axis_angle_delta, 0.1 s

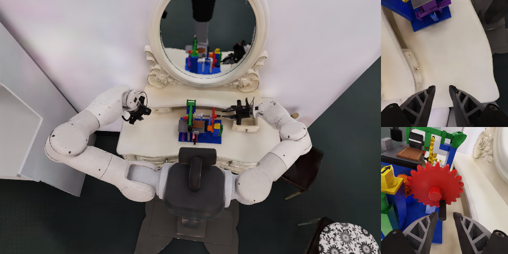R 492 -159 114, 12 87 -48, 97 0 25, 26. L 387 290 230, 19 -10 -98, -93 29 -21, 21. Camera -199 12 1242, 47 2 -88, 6 -100 1

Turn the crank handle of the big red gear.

right position: -0.1 -0.8 0.2; rotation: -0.79 -0.03 -0.61 0.2; gripper: 2.6
left gripper: 2.2
